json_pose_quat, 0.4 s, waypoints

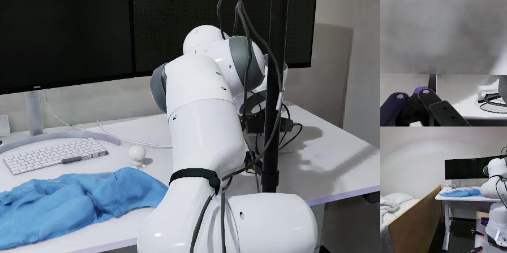R 821 -182 13, 56 6 -82, -11 99 0, 66. Camera -534 81 567, 93 -5 -36, -5 -100 0
{"arm": {"position": [0.821, -0.182, 0.013], "rotation": [0.296, -0.052, 0.953, 0.018], "gripper": 0.066}}

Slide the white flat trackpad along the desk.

{"arm": {"position": [0.819, -0.182, 0.012], "rotation": [0.298, -0.053, 0.953, 0.016]}}
